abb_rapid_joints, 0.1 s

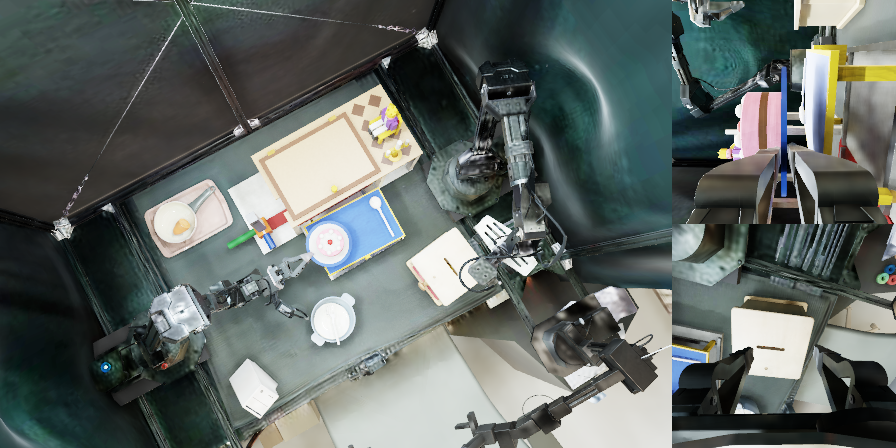R joints 67 -30 30 -6 85 53, -197 -365 237, -4 12 -99, -96 -26 1, 62. L joints 2 27 54 4 -84 91, 11 14 121, -3 -100 4, 1 -4 -100, 4. Camera -109 9 1459, 12 -7 -99, -48 -88 0
T_ROB_R: MoveAbsJ [67.0,-30.0,29.6,-6.1,84.5,53.1], vmax, fine, tool0;
T_ROB_R: g_MoveTo 62.4;
T_ROB_L: MoveAbsJ [2.5,27.2,54.3,4.1,-83.9,90.9], vmax, fine, tool0;
T_ROB_L: g_MoveTo 3.6;

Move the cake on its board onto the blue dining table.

T_ROB_L: MoveAbsJ [2.8,29.6,54.4,3.7,-83.9,90.7], vmax, fine, tool0;
T_ROB_L: g_MoveTo 0.0;
